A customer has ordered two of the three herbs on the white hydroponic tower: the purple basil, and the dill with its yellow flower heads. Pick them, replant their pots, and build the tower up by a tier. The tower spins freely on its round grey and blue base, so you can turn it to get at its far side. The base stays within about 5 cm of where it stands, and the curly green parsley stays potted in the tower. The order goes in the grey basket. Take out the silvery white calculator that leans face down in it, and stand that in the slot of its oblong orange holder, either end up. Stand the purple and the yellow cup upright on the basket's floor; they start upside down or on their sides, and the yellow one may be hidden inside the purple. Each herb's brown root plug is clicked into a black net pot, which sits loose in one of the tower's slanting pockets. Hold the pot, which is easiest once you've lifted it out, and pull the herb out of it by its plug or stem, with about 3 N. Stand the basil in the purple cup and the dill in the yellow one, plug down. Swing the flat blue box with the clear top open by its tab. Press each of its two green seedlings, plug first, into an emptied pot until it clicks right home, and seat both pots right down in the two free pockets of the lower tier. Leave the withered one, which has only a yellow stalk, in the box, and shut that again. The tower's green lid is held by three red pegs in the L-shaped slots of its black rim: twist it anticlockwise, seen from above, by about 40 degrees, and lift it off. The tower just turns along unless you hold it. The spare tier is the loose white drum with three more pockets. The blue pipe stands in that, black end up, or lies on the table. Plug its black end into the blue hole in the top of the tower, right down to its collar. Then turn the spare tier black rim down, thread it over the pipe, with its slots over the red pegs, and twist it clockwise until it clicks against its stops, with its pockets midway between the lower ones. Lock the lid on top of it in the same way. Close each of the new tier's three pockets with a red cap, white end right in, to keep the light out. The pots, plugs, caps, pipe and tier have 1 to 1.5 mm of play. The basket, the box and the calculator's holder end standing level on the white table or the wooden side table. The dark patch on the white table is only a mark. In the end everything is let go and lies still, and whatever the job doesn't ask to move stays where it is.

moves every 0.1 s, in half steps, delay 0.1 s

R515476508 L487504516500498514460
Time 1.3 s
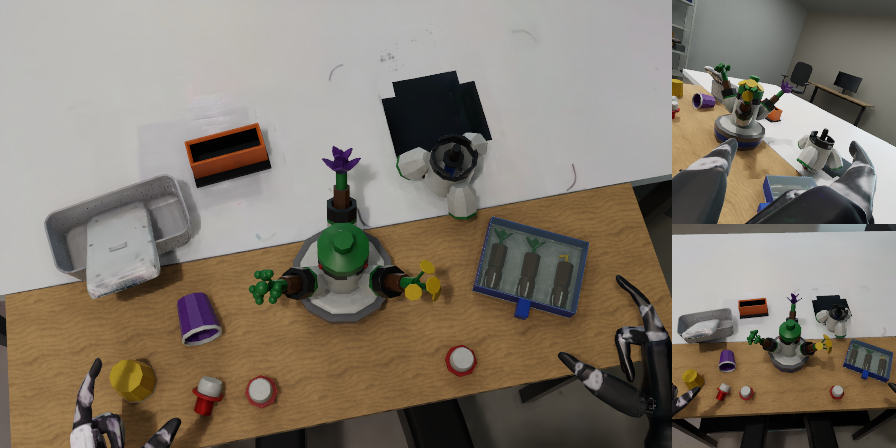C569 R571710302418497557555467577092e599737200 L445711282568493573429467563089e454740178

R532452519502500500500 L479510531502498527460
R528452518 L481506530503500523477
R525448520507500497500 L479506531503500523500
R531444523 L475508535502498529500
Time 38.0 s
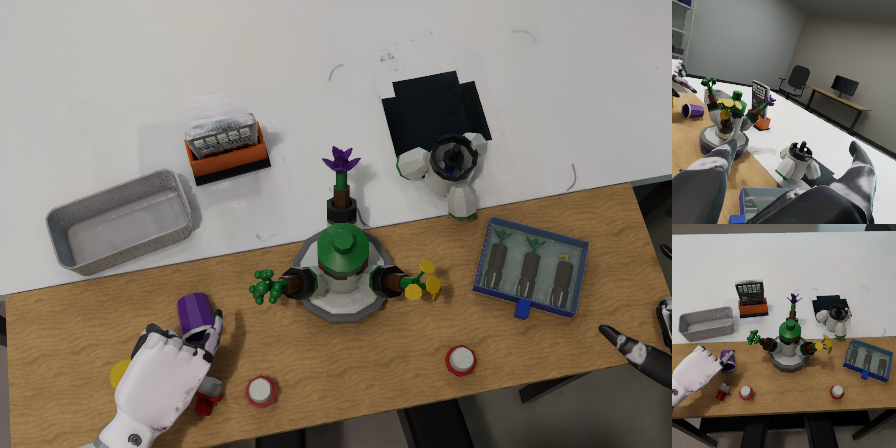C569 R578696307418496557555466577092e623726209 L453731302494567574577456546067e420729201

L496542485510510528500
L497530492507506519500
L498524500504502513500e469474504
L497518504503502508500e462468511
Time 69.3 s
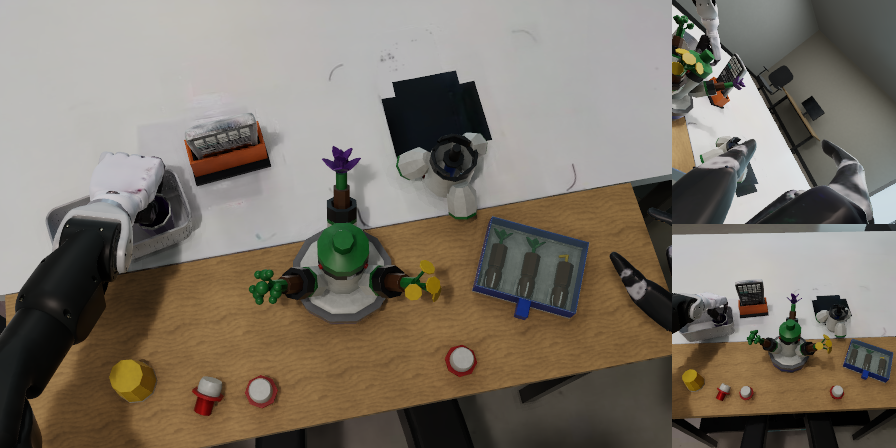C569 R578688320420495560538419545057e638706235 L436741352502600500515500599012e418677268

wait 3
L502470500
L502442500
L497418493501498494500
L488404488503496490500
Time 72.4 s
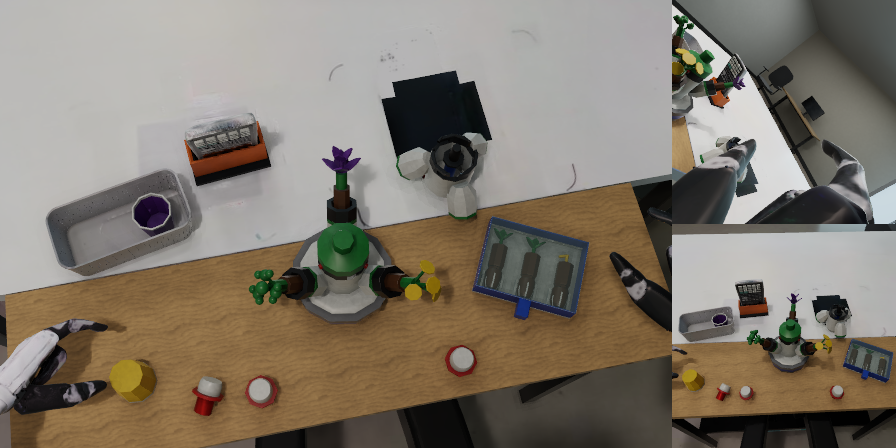C569 R578688320420495560538419545057e638706235 L425731294584554507493497600058e388676211

L503522480499498492500
L505522482497498493500
L504516486499498494500
L503510490e505524482
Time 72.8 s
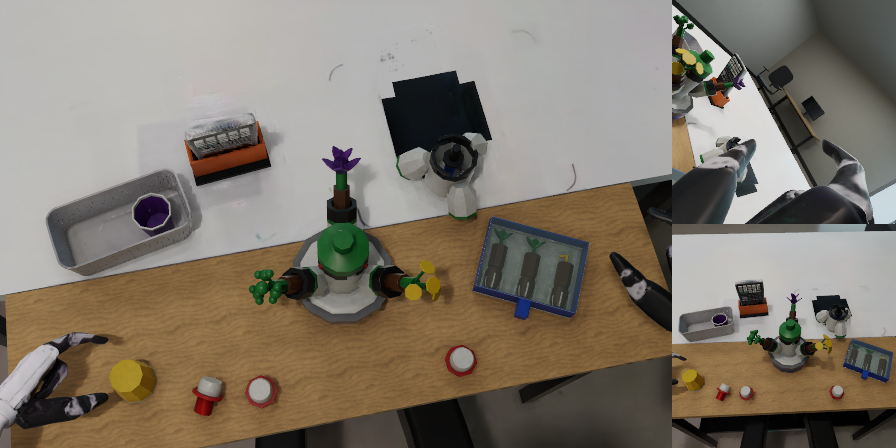C569 R578688320420495560538419545057e638706235 L426735291586551507493499600058e388680209

L503510490501498494500e505528481
L502514488499498494500
L501514490
L501504496
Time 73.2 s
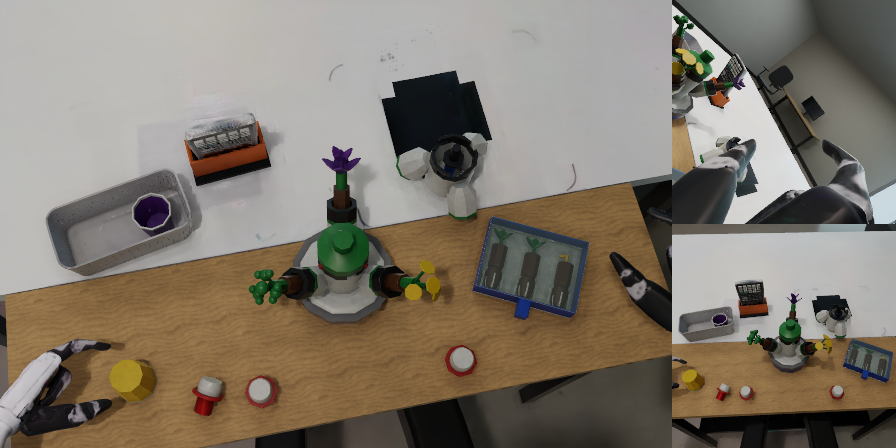C569 R578688320420495560538419545057e638706235 L427737289587549508492499600059e389683207

hold
hold
hold
hold
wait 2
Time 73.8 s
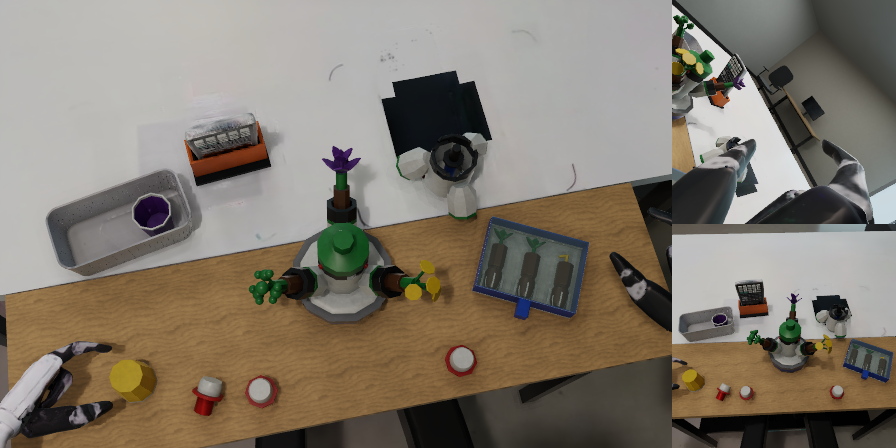C569 R578688320420495560538419545058e638706235 L427737289587549508492499600059e389684207

hold
L514508502
L530518504
L536522503
L534518501
L518512501e507524493
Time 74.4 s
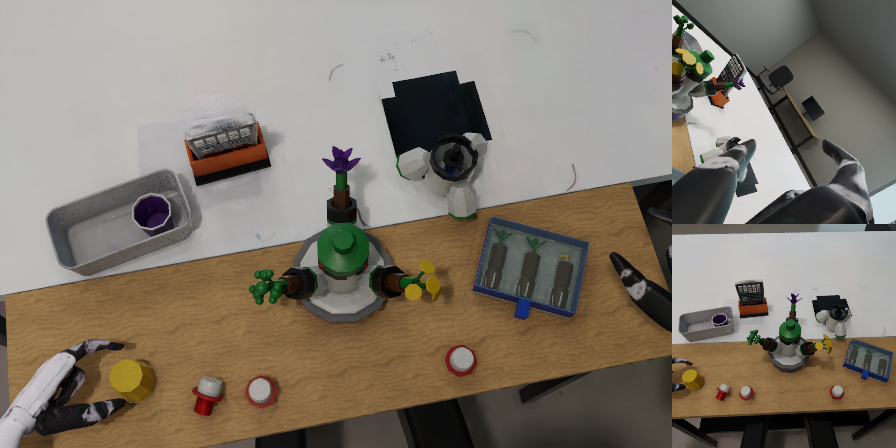C569 R578688320420495560538419545058e638706235 L431739290587549508492498600059e390686207

L508506499e505518491
L504504501498498498460
L502504498498500500460
L502502498498500500460
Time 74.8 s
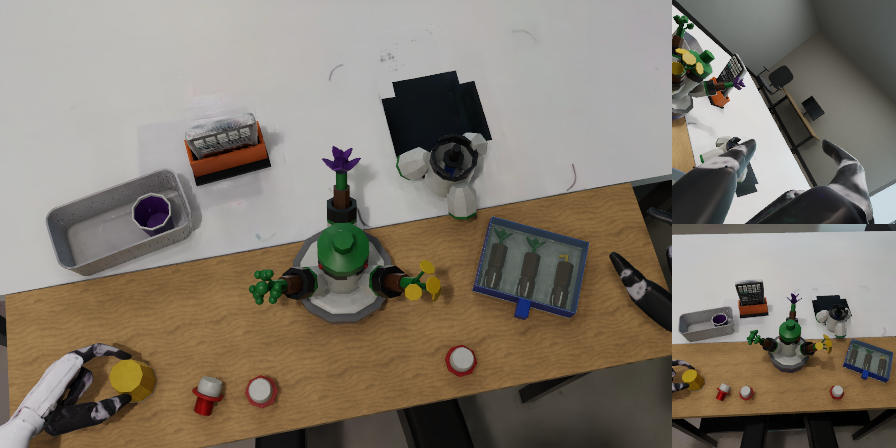C569 R578688320420495560538419545058e638706235 L432740290587549508492499600040e390688206

L502502498500500500463
L502502498500500500463
L502502500500500500463
L502480500
L502458500
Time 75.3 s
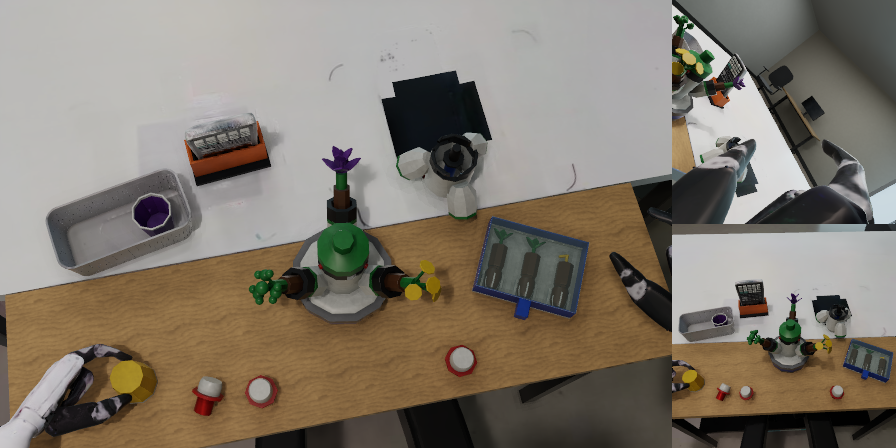C569 R578688320420495559538419545058e638706235 L433739290587548507492499600040e390686206

L498430502
L496416501
L495440503e492468487
L496474501e497492492
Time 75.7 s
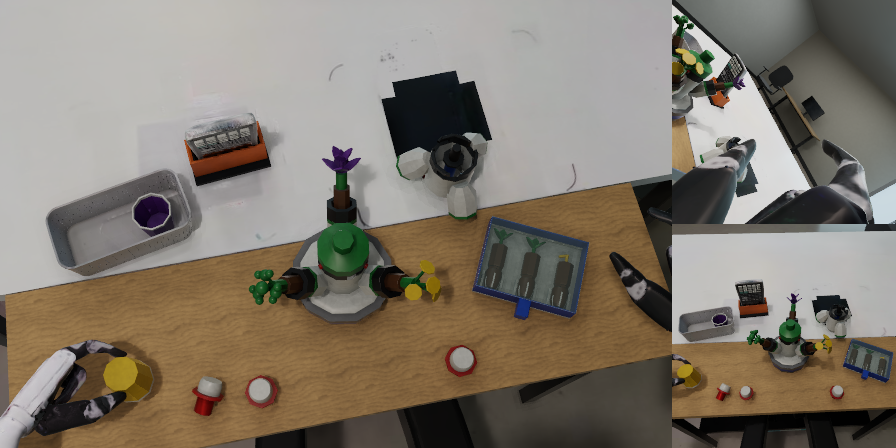C569 R578688320420495559538419545058e638706235 L433726290587548508492499600040e388681204

hold
L501506496
L502504498
hold
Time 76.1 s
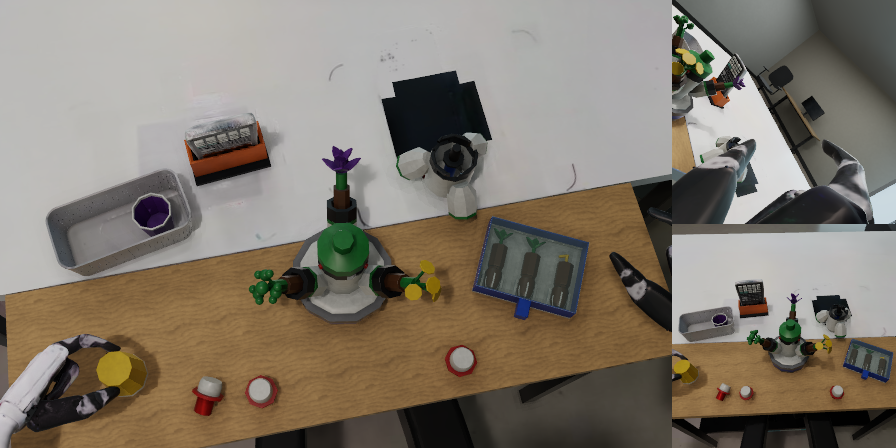C569 R577688320420496560537419545059e637708236 L433726290587549508491500600040e388679205

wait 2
R469502502505498495510 L515482518
R439504503512494490510 L527462536
R422502507516490490507 L537440548
R448494509513494496500 L527450536
R448486509513494494500 L529450535508502501490
